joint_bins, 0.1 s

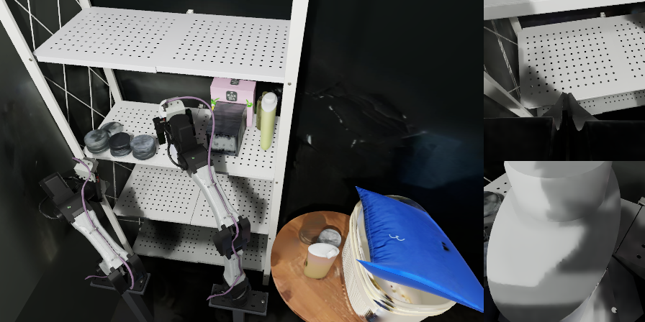R joints 41 94 121 -31 7 0, 366 66 487, 83 56 -9, 56 -83 1, 71. L joints 57 43 71 -63 61 32, 192 270 341, 95 -15 -28, -15 -99 0, 0. Camera -445 -310 1234, 67 11 -73, 16 -99 0

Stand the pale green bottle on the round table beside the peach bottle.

129 118 119 126 129 128 208 128 128 128 128 128 128 0
